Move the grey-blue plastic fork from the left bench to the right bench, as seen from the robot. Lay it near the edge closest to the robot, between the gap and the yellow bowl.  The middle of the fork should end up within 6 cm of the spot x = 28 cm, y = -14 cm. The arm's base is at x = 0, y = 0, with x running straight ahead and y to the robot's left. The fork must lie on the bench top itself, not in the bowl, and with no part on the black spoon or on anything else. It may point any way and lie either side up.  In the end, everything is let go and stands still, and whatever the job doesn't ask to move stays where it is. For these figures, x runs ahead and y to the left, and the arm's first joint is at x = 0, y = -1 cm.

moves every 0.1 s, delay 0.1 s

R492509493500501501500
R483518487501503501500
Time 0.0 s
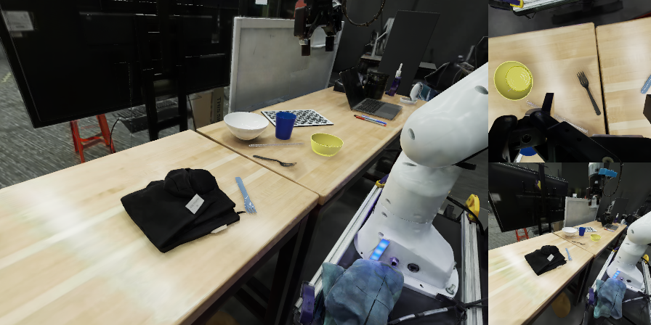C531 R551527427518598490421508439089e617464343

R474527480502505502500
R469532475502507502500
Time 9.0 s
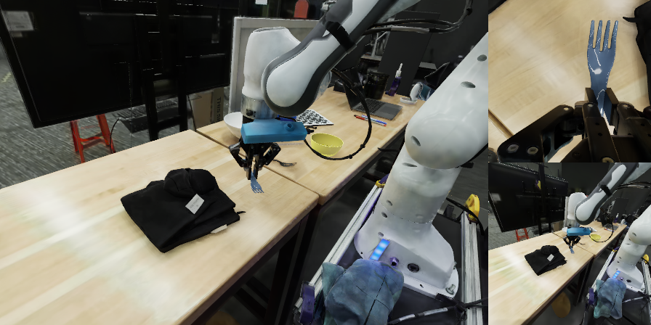C531 R513598393500600500403500477014e596460351

R498502501
R498502501
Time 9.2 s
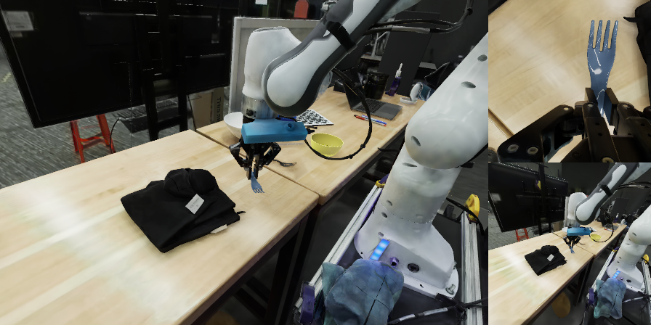C531 R513598393500600500403500477015e596460351

R498502500
R498502500
R498502500
R498502500
R499502500
R499502500
hold
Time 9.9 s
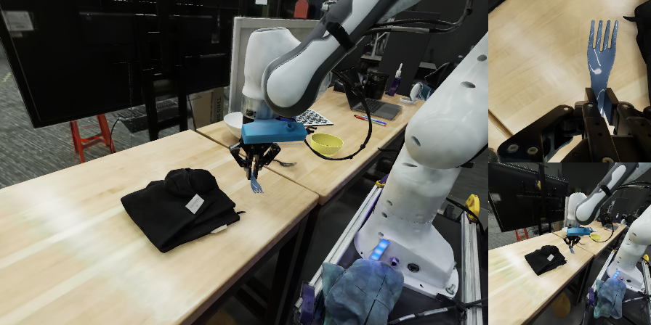C531 R513599393500600500403500477015e596460352

hold
hold
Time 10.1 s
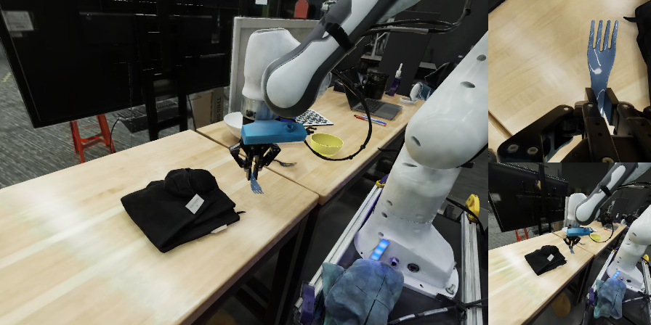C531 R513599393500600500403500477015e596460352

hold
R498499501
R509497509
R521496516500501500490
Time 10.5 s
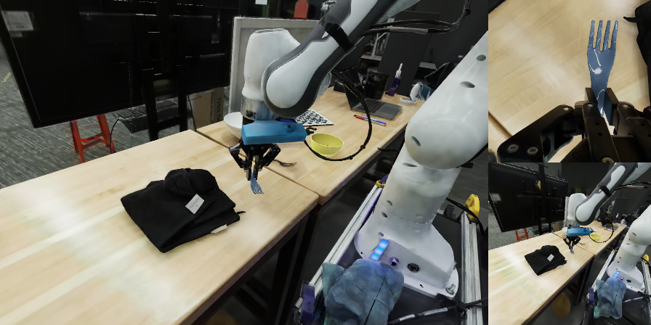C531 R513599393500600500403500477015e596460352

R533495524500503500490
R543494528501504500490
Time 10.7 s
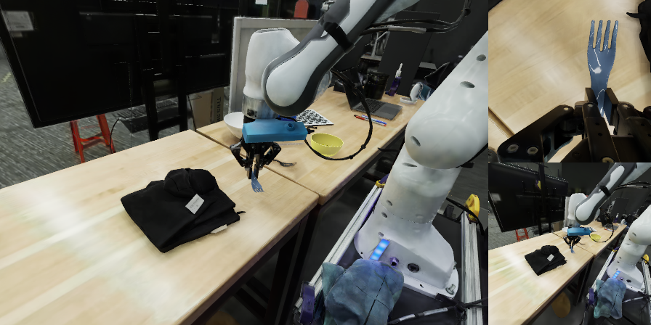C531 R515599396500600499403500477015e596460352

R545493526501503500490
R548492524501503500490
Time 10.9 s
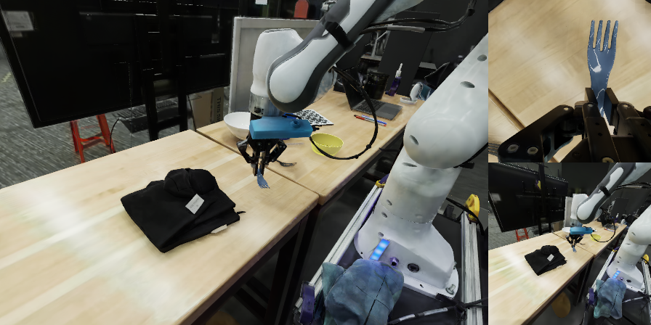C531 R519599400499600499402499480015e598460352

R549492523501503499490
R548492521501504499490
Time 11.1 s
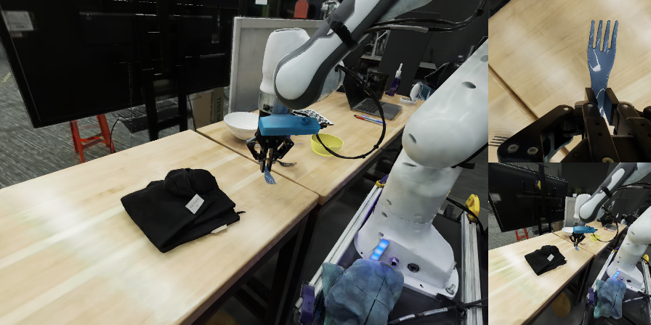C531 R525599404499600499402499481015e600460351

R549493522502504499490
R550494523502504498490
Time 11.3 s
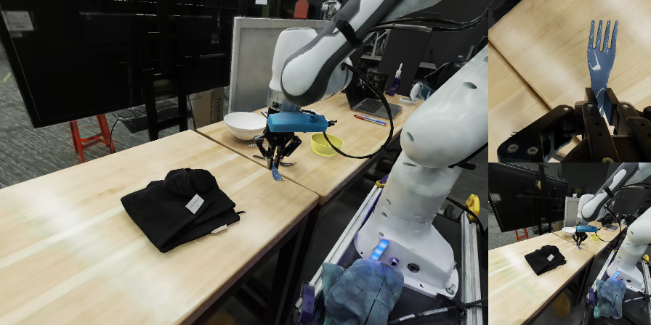C531 R530598408498600498401498484015e603460349

R548494522502503498490
R549495522502503498490
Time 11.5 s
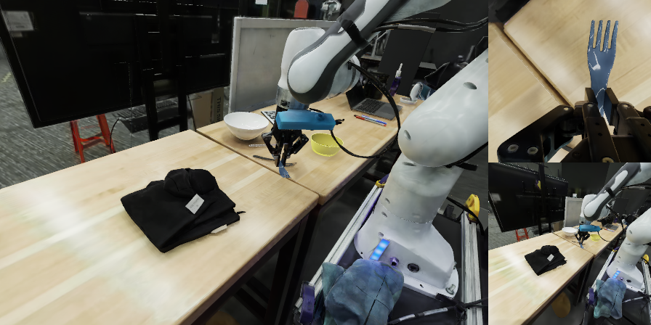C531 R536598412498600499401498486015e605461347

R550497522501503498490
R548498520501503498490
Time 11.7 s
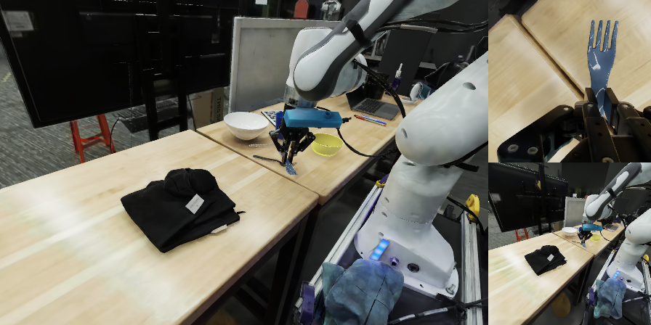C531 R542598416498600499401498488015e606461346

R549500520501503498490
R549502520501502498490
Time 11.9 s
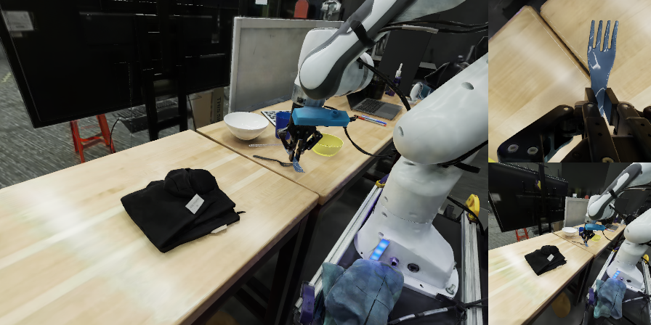C531 R548598420498600499401498490015e606461345

R546503519501502498490
R544511518
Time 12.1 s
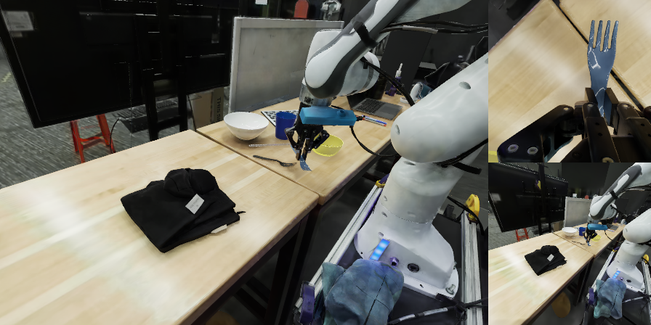C531 R554599423498600499400498492015e606461345

R539517516
R535521513
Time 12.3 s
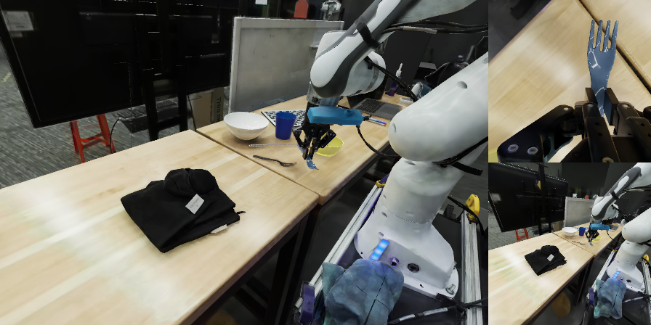C531 R560600426498600499400498493015e606461345

R527519509
R519521505
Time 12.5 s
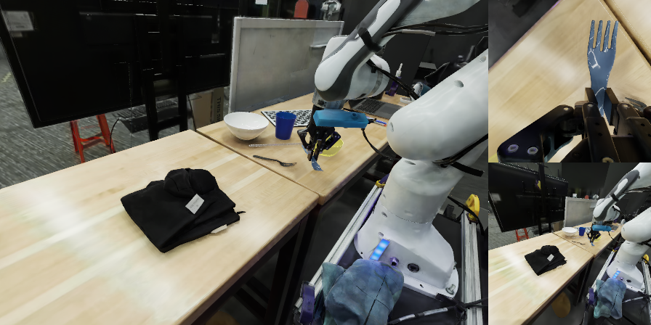C531 R564602428498600500400498493015e605461347

R513520503
R510520501
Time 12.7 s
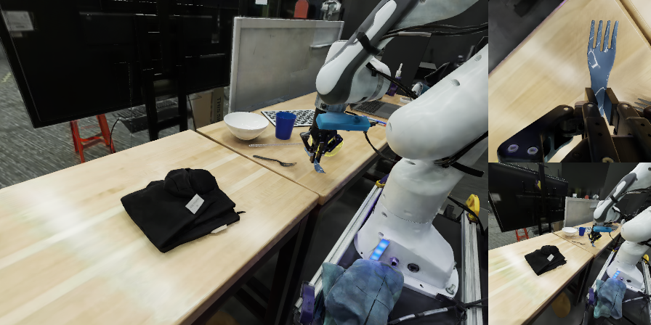C531 R566605429498600500400498493015e603460350

R509519499
R508516499
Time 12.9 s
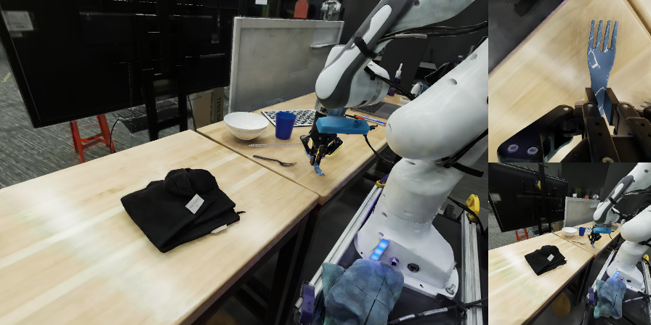C531 R567607429499600500400499493015e602460354

R507512499
R507510499
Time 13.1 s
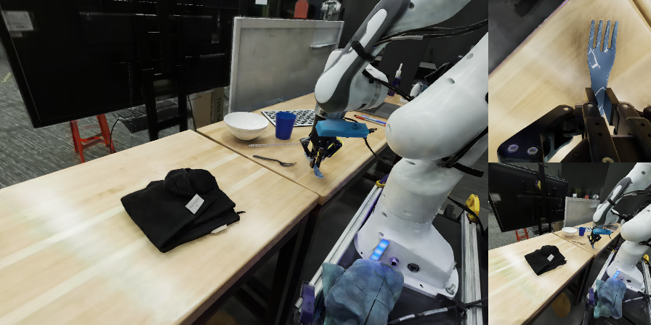C531 R567610429499600499400499493015e600460357

R507510499
R506509499
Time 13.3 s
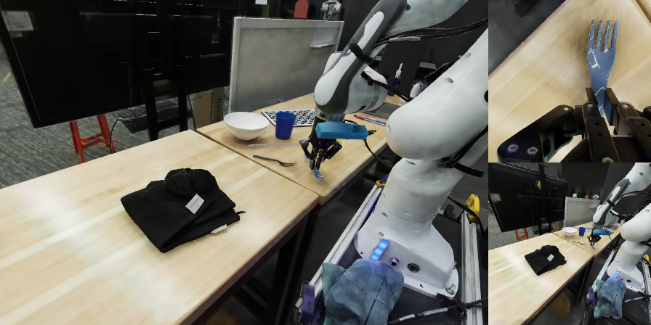C531 R567611429499600499400499493015e600459359

R506509499
R506508498
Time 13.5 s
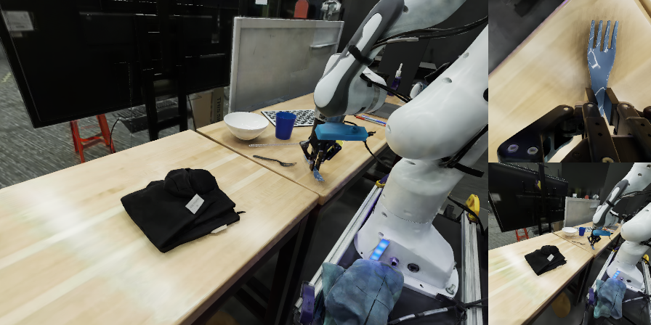C531 R567612429499600499400499493015e599459360

R506506499
R506503499
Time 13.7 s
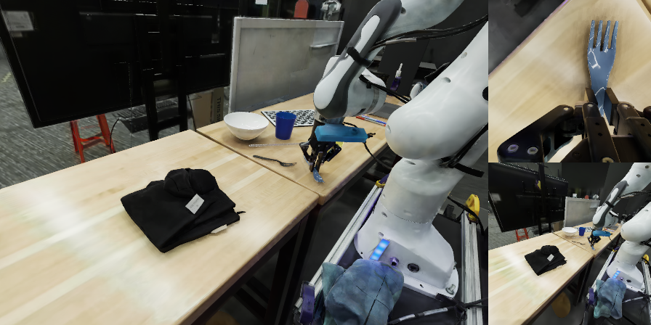C531 R567613429499600499400499493015e598459361

R505502499
R505501499
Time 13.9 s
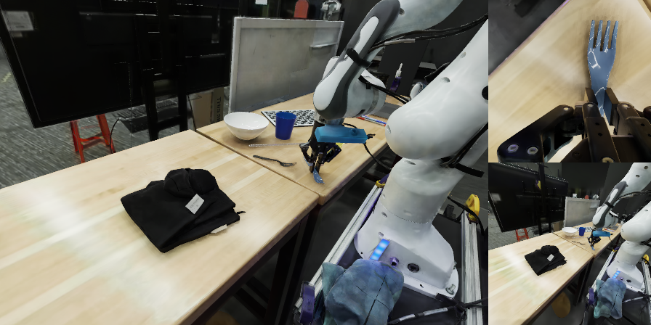C531 R568614429499600499400499493015e598459362

R505500499
R505500499
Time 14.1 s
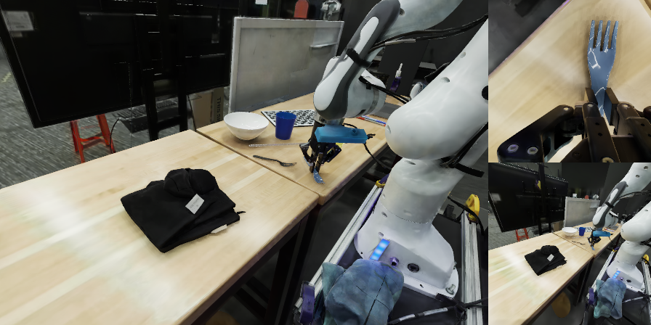C531 R568614429499600499400499493015e598459362

R503500498
R502500498
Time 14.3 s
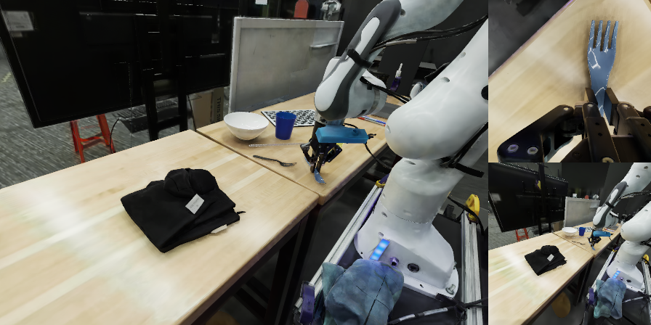C531 R569614429500600500400500492015e598459362

R501500498
R501500498
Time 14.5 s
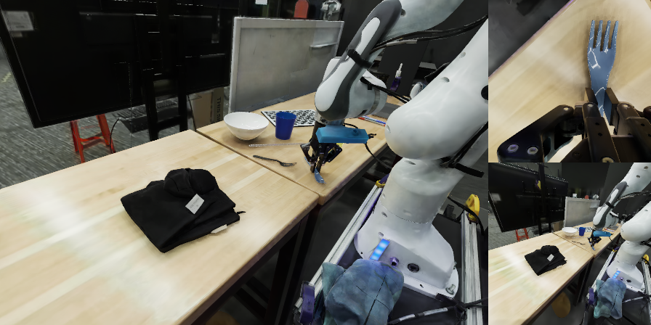C531 R569614429500600500400500492015e598459362

R501500498
R501500498
R501500497
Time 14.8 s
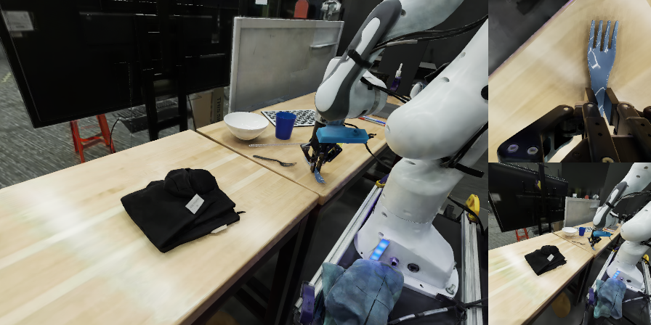C531 R569614430500600500400500492015e598459362

R500500496
R500500496
R500500496
R500501496
R501501495
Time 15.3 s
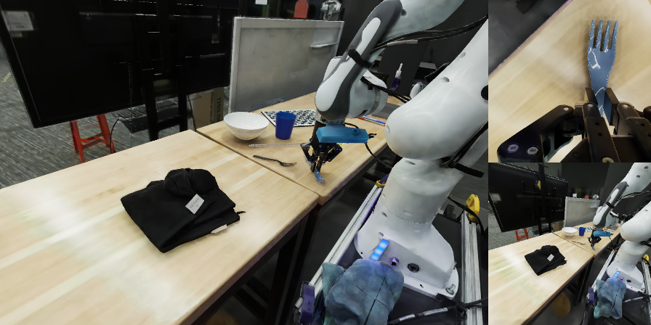C531 R569613430500600501400500492015e598459362

R501501495
R501502495
R501502494
R501502494
R501502495
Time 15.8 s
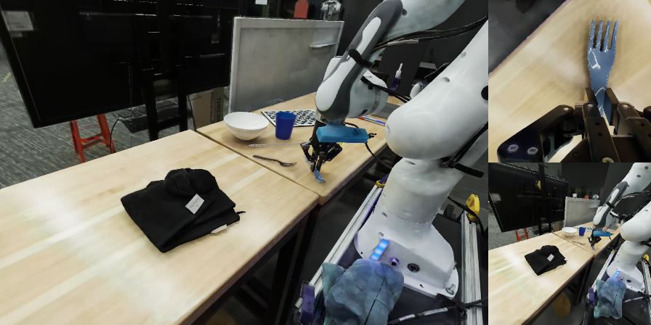C531 R569613430499600501400500492015e598459362

R501502495
R501502495
R501502496
R500502496
R500501496
R500501497
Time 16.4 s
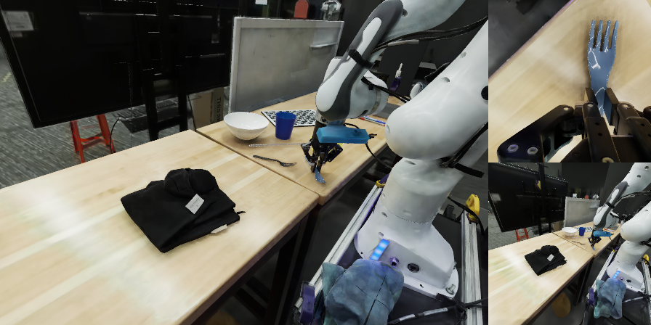C531 R569614429500600500400500492015e598459362

R500501498
hold
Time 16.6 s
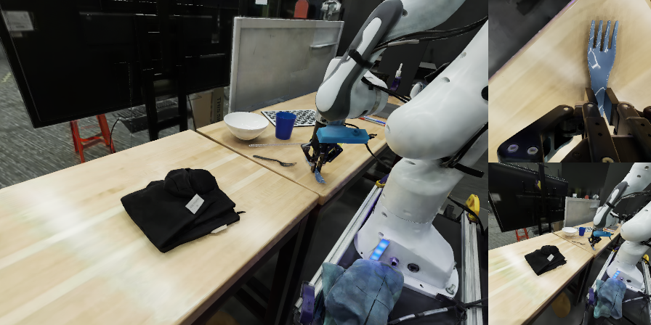C531 R569614429500600500400500492015e598459362

R500501499500500500523
R500500499500500500523
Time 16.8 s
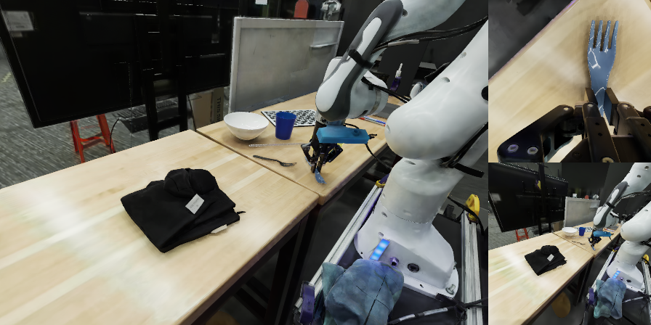C531 R569614429500600500400500492015e598459362

R500500499500500500523
R500500499500500500514
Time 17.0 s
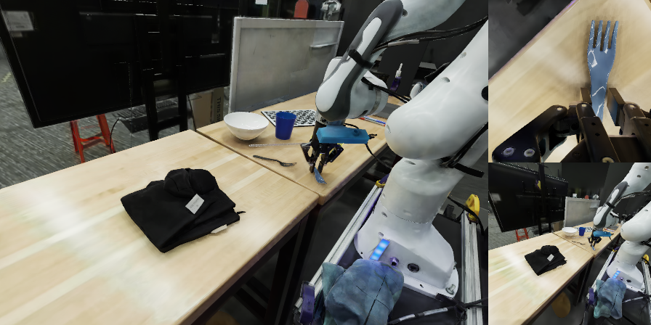C531 R569614429500600500400500492029e598459362

hold
hold
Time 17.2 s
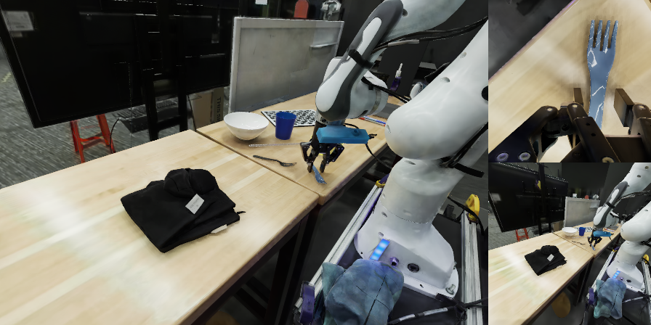C531 R569614429500600500400500492038e598459362

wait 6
R501491499
R501481499
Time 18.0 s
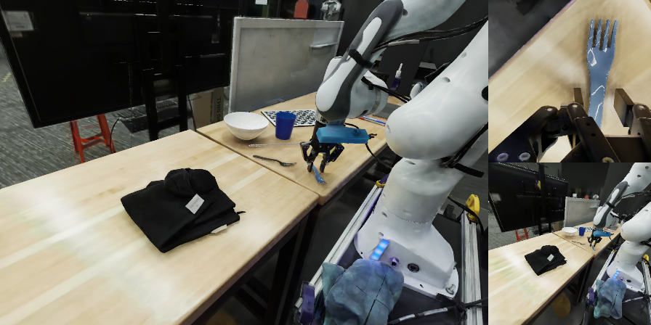C531 R569613429500600500400500492038e598459361

R500462499500500500527
R500445501501500500527
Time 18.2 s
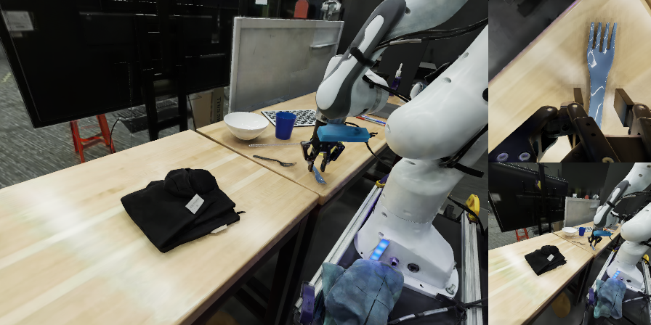C531 R569612428500600499400500492040e600460358

R499432503502500501540
R498425505503500501538
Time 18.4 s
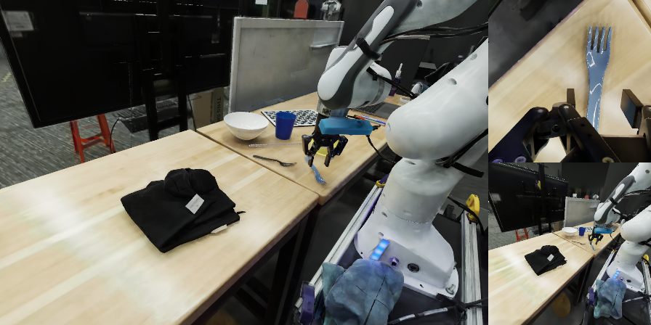C531 R570606427501600497400501492056e604461350

R497433508504500502528
R494441515506500502518
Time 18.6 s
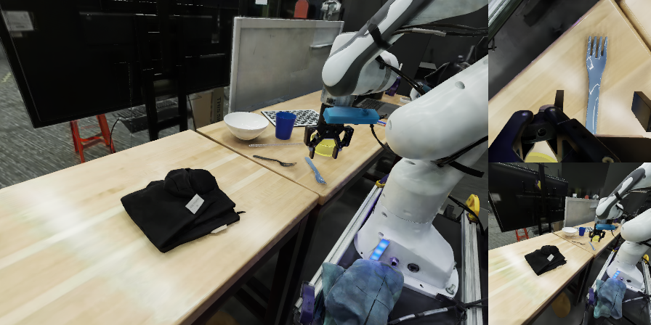C531 R571598424502600495400502492076e608463339

R491454522507500503508
R489465526507500503500
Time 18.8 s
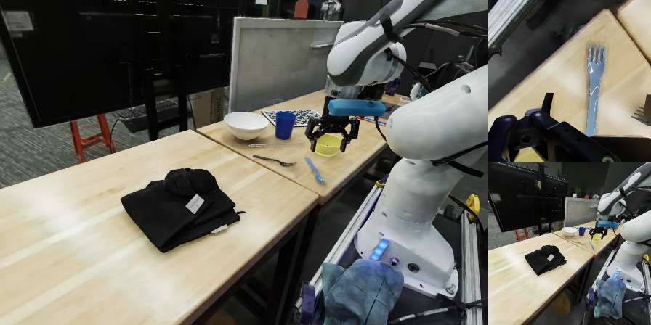C531 R572593422502600494400502492090e612466332

R489472527507500503500
R488475528506500503500
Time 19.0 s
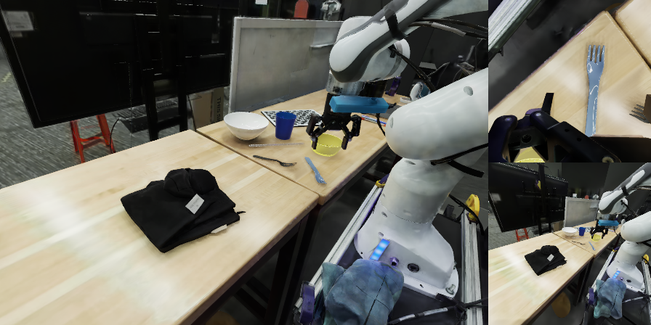C531 R572591422502600495400502492089e613467329

R488475528506500503500
R488475529506500503500
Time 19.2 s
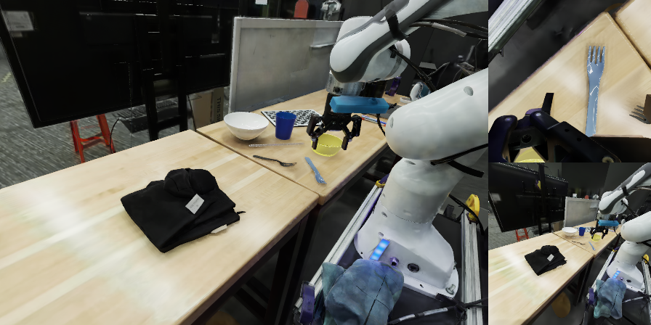C531 R572591422502600495400502492089e613467329

R488476528506500502500
R490480523505500502500
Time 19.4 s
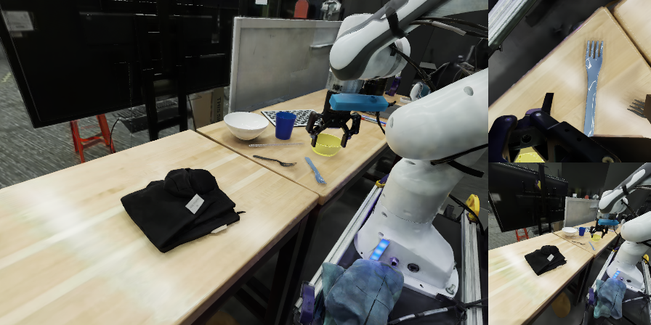C531 R571589424501600497400501492089e613468329

R493487516503500501500
R496494508
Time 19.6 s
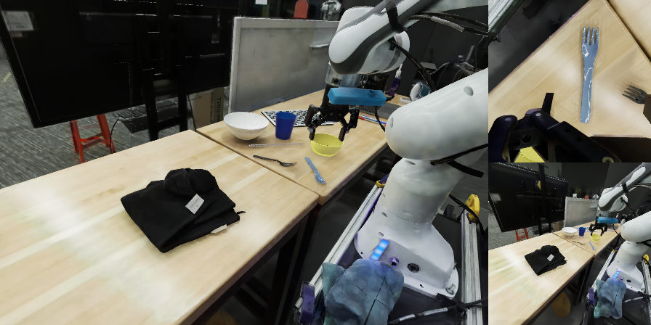C531 R569586428500600500400500492089e613468329

R499500503
R500503500
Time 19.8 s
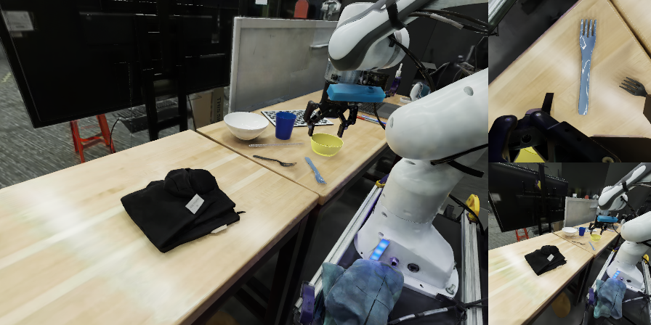C531 R569584429500600501400500492089e613467329

R500503499
R500503499
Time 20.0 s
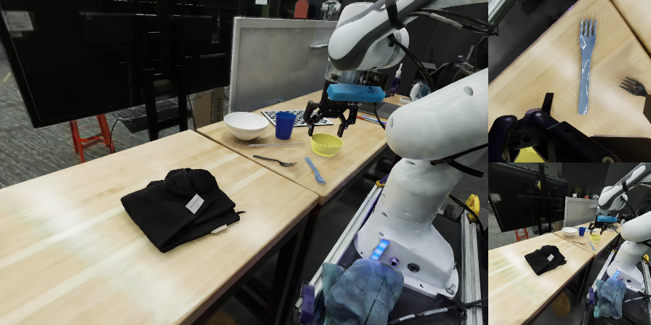C531 R569584429500600501400500492089e613467329

hold
hold
